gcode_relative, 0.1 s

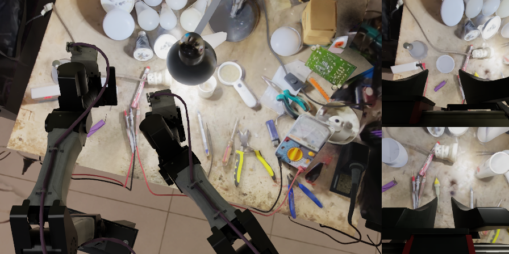R 335 133 63, 66 35 -67, 47 -88 1, 38. L 366 335 119, 68 19 -71, 26 -96 0, 86. Camera 122 0 1154, 20 6 -98, 29 -96 0

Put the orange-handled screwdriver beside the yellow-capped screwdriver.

T1 G91 G1 X-2.0 Y-22.8 Z-0.5 A-0.2 B0.9 C-3.2 S38.4
T2 G91 G1 X0.0 Y0.0 Z0.0 A0.0 B0.0 C0.0 S86.8
